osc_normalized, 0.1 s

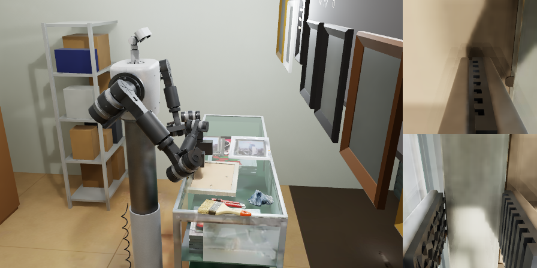R 291 -124 31, 1 0 -100, 100 -6 1, 24. L 326 19 36, 4 -1 -100, -100 5 -4, 0. Camera 511 -1779 877, -9 93 -34, 100 10 0

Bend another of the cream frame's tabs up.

[0.000, 0.000, 0.000, 0.000, 0.000, 0.000, 1.00, -0.013, -0.002, -0.005, -0.002, 0.006, 0.002, 1.00]
